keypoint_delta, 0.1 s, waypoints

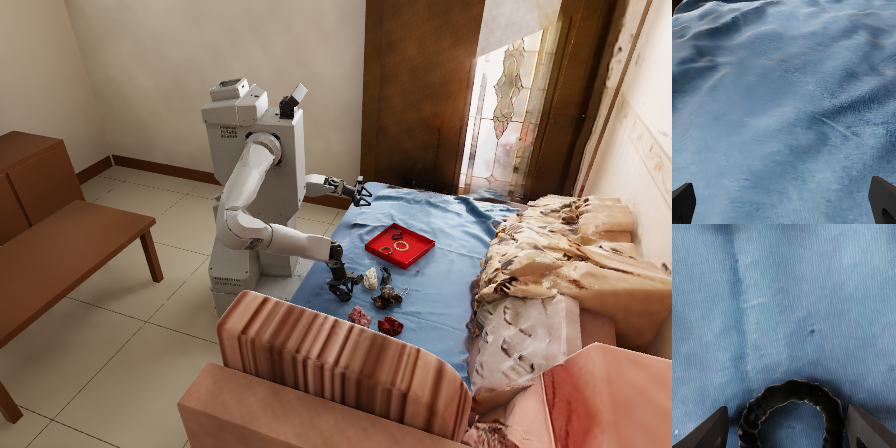R 43 1284 1354, 28 94 -18, -56 1 -83, 62. L 178 1229 2024, 93 34 -13, -15 2 -99, 89. Base. Camera 1302, 0 56 83, 100 0 0

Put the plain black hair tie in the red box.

R497505500487501485508501515
